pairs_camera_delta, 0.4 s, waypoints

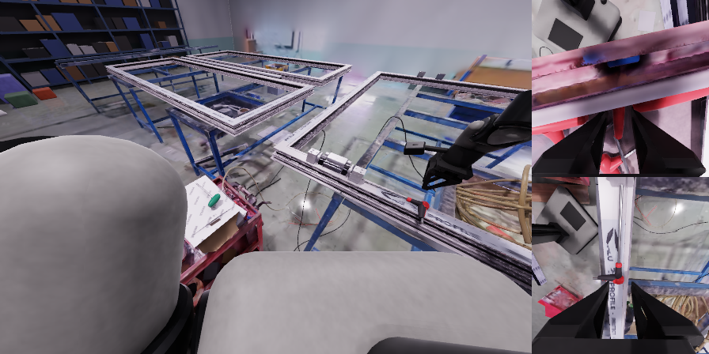R 495 19 456, 0 69 72, 64 -56 53, 33. L -412 367 527, 14 82 55, -85 39 -37, 35. Base. Camera 664, 0 -70 -72

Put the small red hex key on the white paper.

R: position x=+0 y=+0 z=+0 rotation rx=+0.1 ry=+0.0 rz=+0.0 grip=+1 | L: position x=-1 y=-1 z=+1 grip=-35 | base forward=+0 left=+0 turn_left=+0.1
